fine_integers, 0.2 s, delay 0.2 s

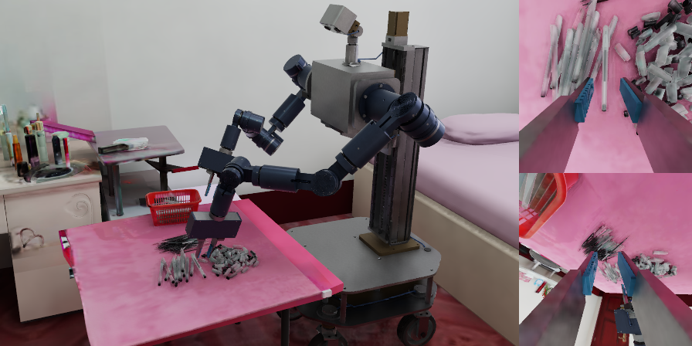R 488 -120 150, 44 25 -86, -79 57 -23, 25. L 589 153 61, 23 -28 -93, -97 -11 -21, 32. Camera 947 1678 908, -32 -88 -34, -94 34 0
48763,-11959,14988,-12612,22873,143,2542,58865,15279,6073,22339,-20572,5702,3237

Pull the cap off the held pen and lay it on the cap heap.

45534,-5051,14266,-17889,18559,282,2546,59704,14954,3852,22096,-20778,6148,1533
